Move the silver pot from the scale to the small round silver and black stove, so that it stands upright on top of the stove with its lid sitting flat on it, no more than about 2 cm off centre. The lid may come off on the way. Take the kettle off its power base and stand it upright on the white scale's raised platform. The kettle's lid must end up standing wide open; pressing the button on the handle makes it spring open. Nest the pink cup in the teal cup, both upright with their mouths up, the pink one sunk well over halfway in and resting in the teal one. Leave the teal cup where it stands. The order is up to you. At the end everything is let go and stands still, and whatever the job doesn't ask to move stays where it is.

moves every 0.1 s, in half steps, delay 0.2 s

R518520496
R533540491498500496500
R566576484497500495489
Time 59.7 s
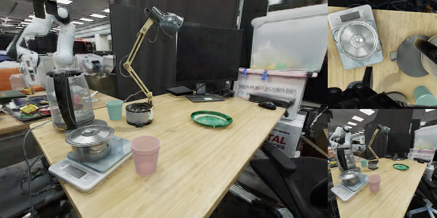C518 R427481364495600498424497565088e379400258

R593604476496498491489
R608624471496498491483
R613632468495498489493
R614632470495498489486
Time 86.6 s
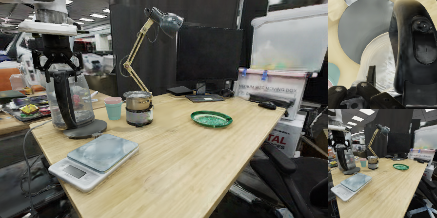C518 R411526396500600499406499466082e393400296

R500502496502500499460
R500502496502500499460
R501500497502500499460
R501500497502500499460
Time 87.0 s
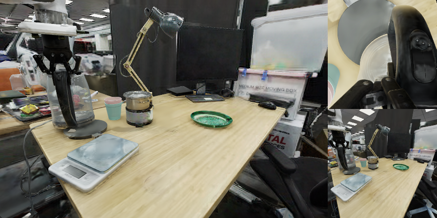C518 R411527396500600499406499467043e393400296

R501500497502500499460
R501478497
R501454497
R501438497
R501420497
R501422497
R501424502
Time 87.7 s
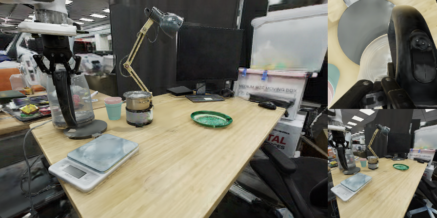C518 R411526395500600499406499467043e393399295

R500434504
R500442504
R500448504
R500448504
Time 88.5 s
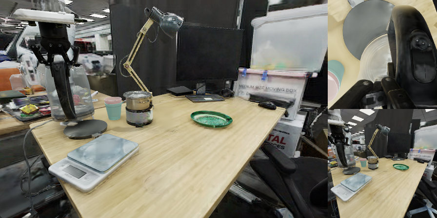C518 R412518395501600499406501466043e391398291

R497508499
R498512501
R498512501
R499512503
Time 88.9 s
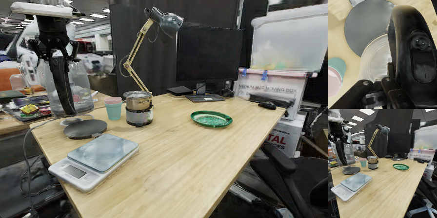C518 R411515395501600500405501467043e390398289

R499510503
R500510504
R501508506
R501504506
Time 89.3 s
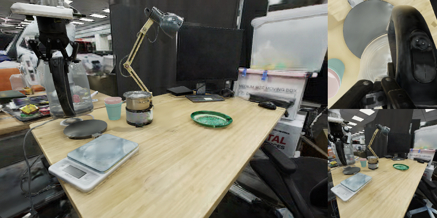C518 R411516394500600499406500467043e390398289

R502502508
R502500508
R501498506
R500498504
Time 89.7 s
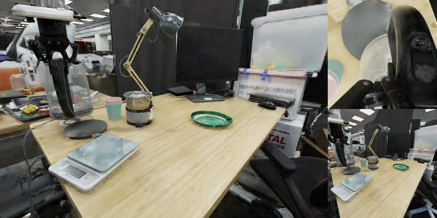C518 R411517394500600499406500467043e391398290

hold
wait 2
R520498482
R539496461
R567494431
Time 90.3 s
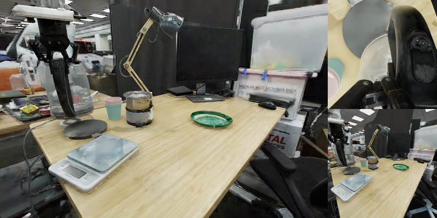C518 R411517395500600500406500466043e391398290

R586492401
R594488377
R594482367
R587478363
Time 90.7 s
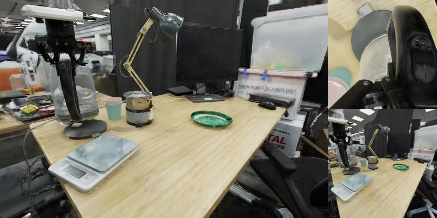C518 R421518389499600499406499466043e391398288

R582478366
R581480368
R579482369
R582484370
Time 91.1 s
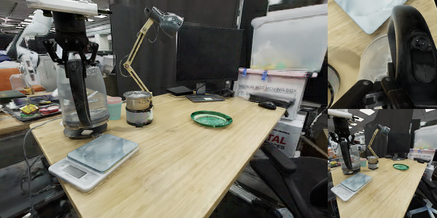C518 R437517373499600499406499467043e389397279

R584484369
R584484369
R581484368
R569502380
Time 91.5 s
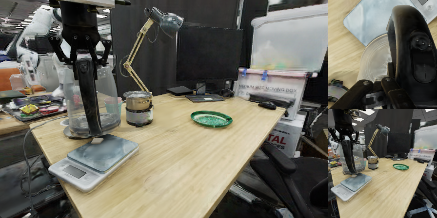C518 R452516357498600501405499467043e388397272

R557520391
R528532424
R507538455
R494534478
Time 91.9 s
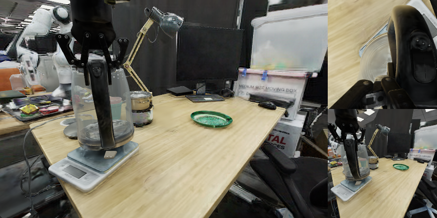C518 R465517342498600501405499468043e388397269

R490530489
R493522490
R494518492
R495514494
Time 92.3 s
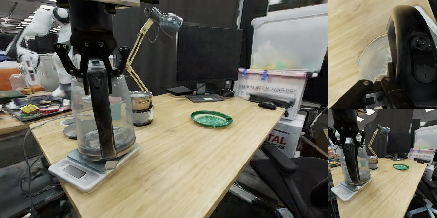C518 R465521339499600502405499468043e388397268

R493512495
R493510495
R491510495
R491510495
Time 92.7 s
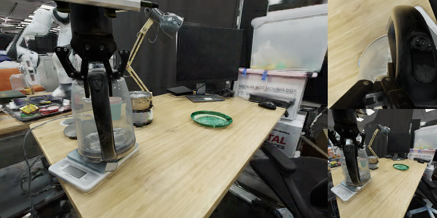C518 R465522339499600501405499468043e389397269

R491510495
R491510495496498497532
R491510495496498497532
R493508495496498497532
R492508493497500499524
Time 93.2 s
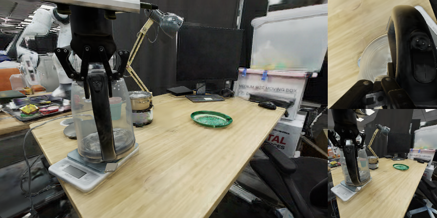C518 R465523339499600501406500467047e389397269

R489492490496502502511
R490474489
R495436476502502504500
R499402465507502505500
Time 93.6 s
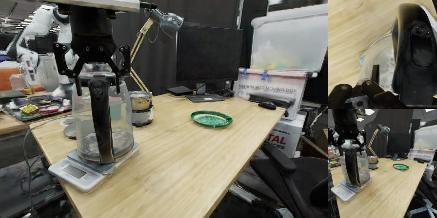C518 R465522340501600501406501466075e389397269

R506396448518502509488
R508402434526498512488
R503430437526498512486
R496454449524498513500
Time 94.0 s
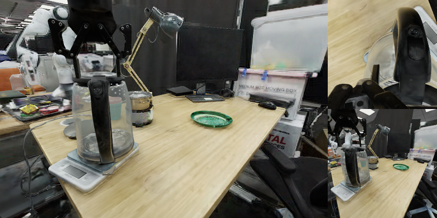C518 R467511337500600505405502468068e384398262

R486476471516498510500
R481494487509496509500
R478504495504496509500
R479506497504496509500
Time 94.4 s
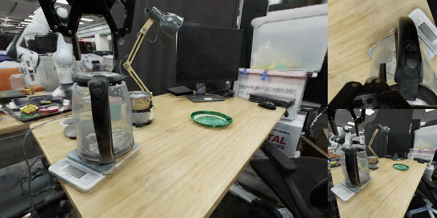C518 R470503330498599514405503468060e380401252

R479506499504498509500
R479504499504498509500
R485504496503498505500
R493502495
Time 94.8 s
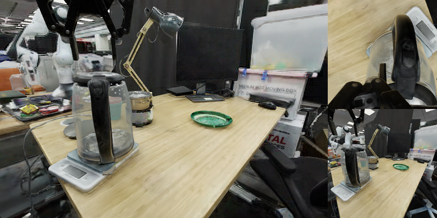C518 R469503330497599515405502468060e379401252

R496500495
hold
R498498501
R498496501
